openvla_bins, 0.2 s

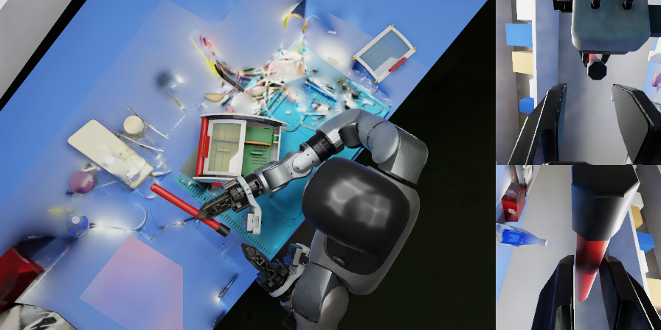R -94 98 1028, -87 46 -18, 19 -2 -98, 16. L -1 170 1038, -67 -72 -18, -24 -2 97, 34. Camera 1206, 0 -18 -98

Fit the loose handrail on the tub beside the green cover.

128 128 128 128 128 128 0 128 128 128 128 128 128 108
